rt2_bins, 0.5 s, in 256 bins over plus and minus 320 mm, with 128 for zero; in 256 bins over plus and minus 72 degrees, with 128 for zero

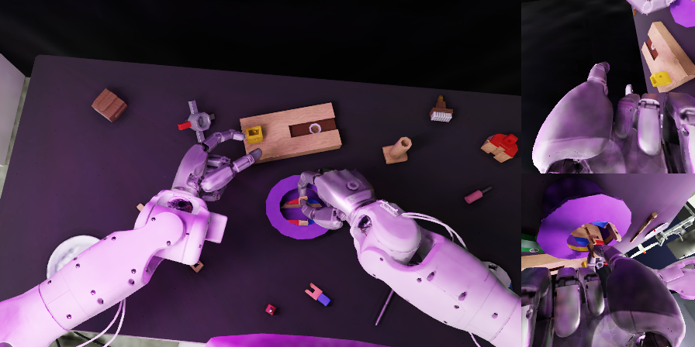R 430 -10 69, 0 51 -86, -100 -7 -4, 3, tips -39 -89 193, -39 -99 193, -24 -78 97, -4 -79 90, 16 -86 80. L 489 101 166, 48 -85 -23, 58 50 -64, 59, tips -51 67 197, -50 137 198, -24 82 99, -5 83 92, 16 87 82. Camera 238 50 953, 26 3 -97, 11 -99 0

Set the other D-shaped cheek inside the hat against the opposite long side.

0 131 128 128 128 128 128 255 128 128 128 128 128 128 128 128 128 128 128 128 128 128 128 128 128 128 128 128 128 96 128 128 128 128 128 128 128 128 128 128 128 128 128 128 128
